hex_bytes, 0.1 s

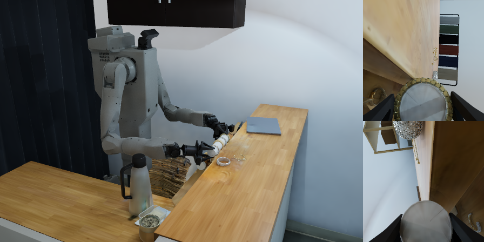R 164 750 1561, 98 14 14, -16 98 10, 49. L 263 747 1756, 35 20 -92, 8 -98 -18, 62. Base. Head 0 40. Camera 960, 0 34 94, 100 0 0

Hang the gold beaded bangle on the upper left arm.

8008008008008008008147E480381C7D57EB7CA5E9800800800800800
